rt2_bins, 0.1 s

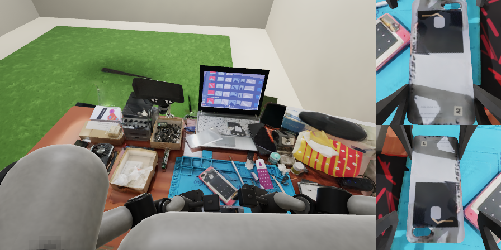R 257 -103 81, 2 66 -75, 100 -1 1, 89. L 255 -1 54, 2 -66 -75, -100 2 -4, 71. Base. Camera 65 61 678, 68 0 -73, 1 -100 2

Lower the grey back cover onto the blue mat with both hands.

0 128 130 127 129 129 128 1 128 128 128 128 128 128 68 128 128 128
